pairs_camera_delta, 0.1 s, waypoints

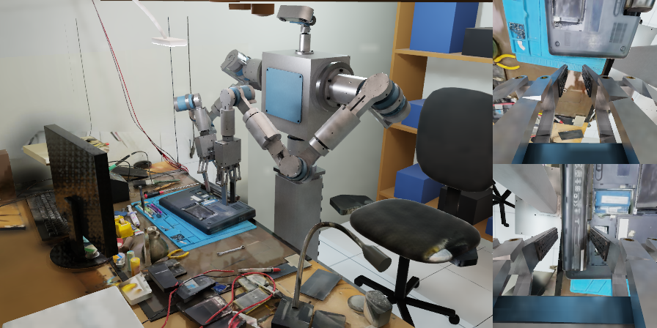R -128 93 1837, 18 97 13, -76 23 -61, 58. L -60 123 1550, 0 94 34, 72 -24 65, 26. Camera 773, 0 -94 -34

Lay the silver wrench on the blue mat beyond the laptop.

R: position x=+0 y=+0 z=+0 rotation rx=-0.1 ry=+0.5 rz=+0.0 grip=+5 | L: position x=+0 y=+0 z=+1 rotation rx=-0.2 ry=+0.0 rz=-0.1 grip=+1
